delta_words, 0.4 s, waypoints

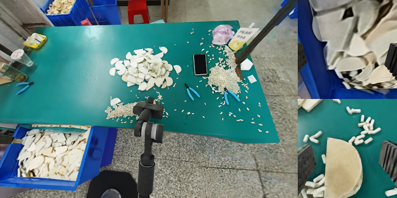R -31 651 261, 16 73 66, 97 0 -23, 64. L -872 681 55, -1 100 -3, 100 0 -10, 80. Camera 686, -8 91 40, 100 8 0

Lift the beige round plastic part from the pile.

R left 4 down 18 away 3 tipaway 0 close 2
